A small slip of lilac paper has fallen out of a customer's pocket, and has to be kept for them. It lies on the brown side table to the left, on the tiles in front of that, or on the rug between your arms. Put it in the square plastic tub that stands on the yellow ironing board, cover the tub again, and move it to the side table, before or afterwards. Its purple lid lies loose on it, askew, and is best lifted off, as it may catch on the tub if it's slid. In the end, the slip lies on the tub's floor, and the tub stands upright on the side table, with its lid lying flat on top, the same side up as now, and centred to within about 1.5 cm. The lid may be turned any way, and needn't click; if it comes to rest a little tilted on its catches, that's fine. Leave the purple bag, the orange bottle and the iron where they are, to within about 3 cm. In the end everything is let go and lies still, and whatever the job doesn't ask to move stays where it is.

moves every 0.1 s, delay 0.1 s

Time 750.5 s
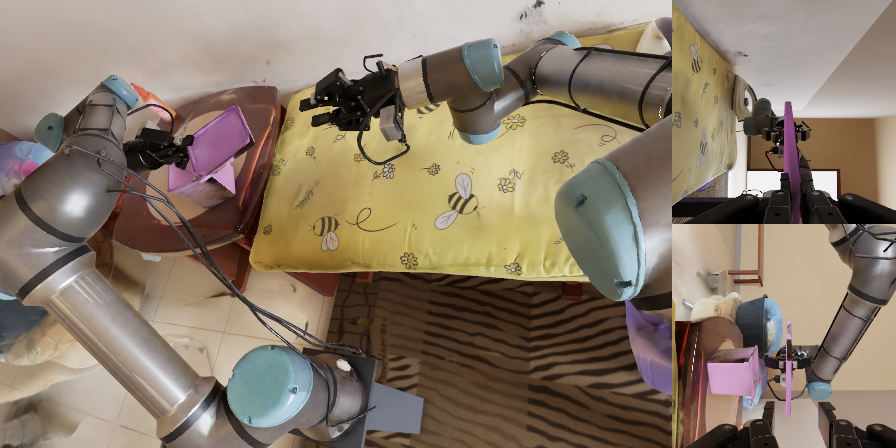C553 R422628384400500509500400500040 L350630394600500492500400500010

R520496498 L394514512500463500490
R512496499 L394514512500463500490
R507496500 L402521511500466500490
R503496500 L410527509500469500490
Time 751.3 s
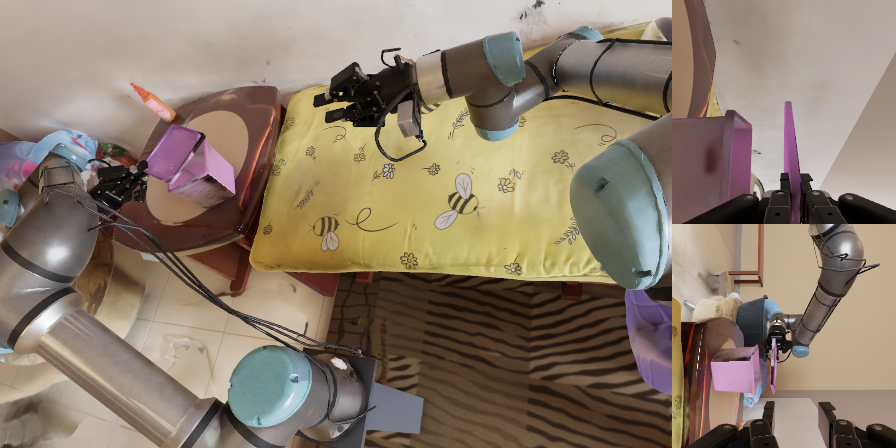C553 R428628384400500509500400500040 L307640399590500543500400500010

L493518501
L497512500
L499507500
L500504500
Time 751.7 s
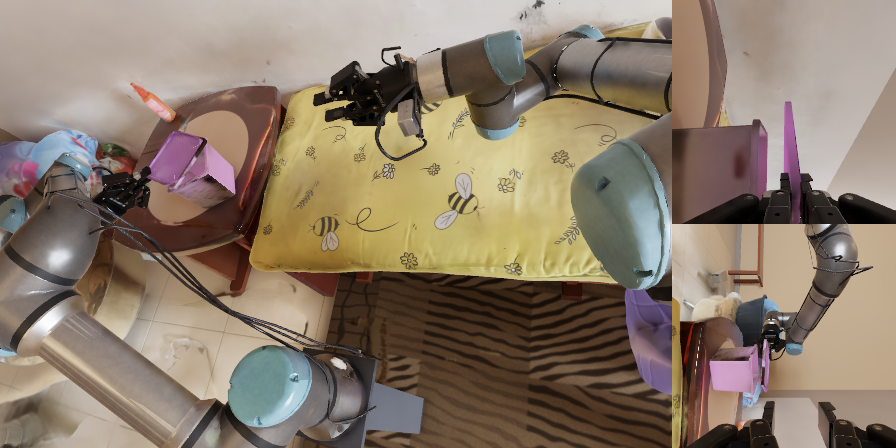C553 R428627384400500509500400500040 L305645400589500545500400500010

L500502500
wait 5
L501503500
L502505500499499500490
L502510500
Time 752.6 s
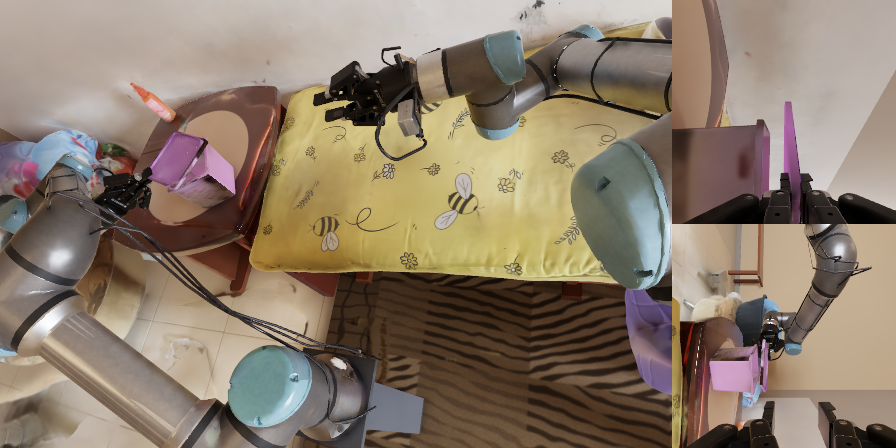C553 R428627384400500509500400500040 L304646400589500546500400500010

L503514500
L502512500
L502511500
L501508500
